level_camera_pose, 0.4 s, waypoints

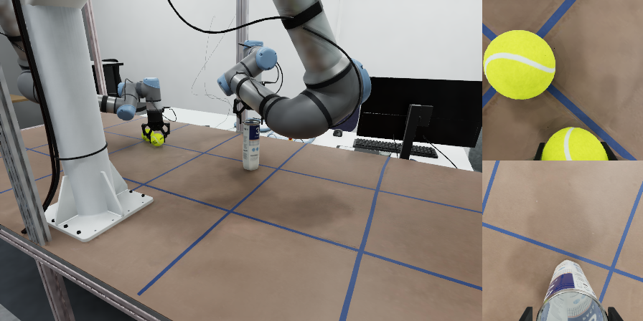R 44 323 1189, 0 100 -1, 99 -1 -16, 87. L -438 495 1465, -1 100 0, 98 1 22, 68. Camera 520, 0 38 93, 100 -1 0
R511581547500600499599499484087 L391624616499600500598501522068

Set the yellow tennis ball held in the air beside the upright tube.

R509567547497600501599503485088 L398604607517598490596485522027
